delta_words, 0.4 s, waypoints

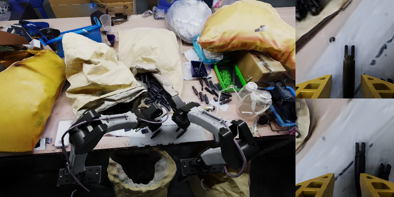R 180 871 380, 9 96 25, 74 10 -67, 28. L 42 892 387, 37 87 33, 65 1 -76, 32. Camera 922, 0 85 52, 100 0 0

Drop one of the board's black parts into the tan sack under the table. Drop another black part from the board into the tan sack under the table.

R right 11 down 30 near 7 tipnear 7 tipright 4 close 1 L right 4 down 10 away 1 tipnear 1 cw 2 tipleft 1 open 1
